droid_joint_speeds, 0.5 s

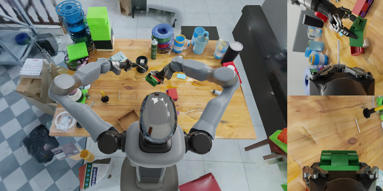R joints -133 -61 82 81 13 30 -27, 559 -1 116, 10 58 -81, 33 75 57, 94. L joints 122 44 -69 -85 -20 -29 5, 636 107 216, 45 -74 -51, -43 32 -84, 5. Camera -190 39 1229, 48 2 -88, 2 -100 -1

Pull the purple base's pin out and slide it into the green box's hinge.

[0.05, -0.03, 0.03, -0.06, 0.83, -0.53, -0.43, 0.49, -0.02, 0.17, -0.05, 0.06, 0.91, 0.10, -0.32, 1.00]
